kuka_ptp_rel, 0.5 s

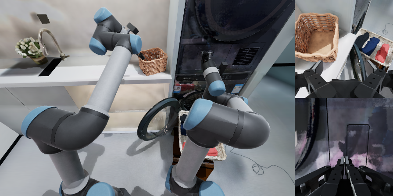R joints -207 -75 104 -221 -63 95, 689 -330 296, 98 0 18, 18 0 -98, 1. L joints -198 -74 54 -97 -115 40, 651 66 323, 26 -52 -81, -90 -44 0, 85. Camera -90 12 723, 69 2 -72, 0 -100 -3

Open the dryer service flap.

R: PTP_REL {A1 0.60, A2 0.47, A3 -0.73, A4 0.32, A5 -0.60, A6 -0.13}
R: GRIP(0.2)
L: PTP_REL {A1 0.00, A2 0.07, A3 0.00, A4 -0.01, A5 0.00, A6 0.00}
L: GRIP(85.0)
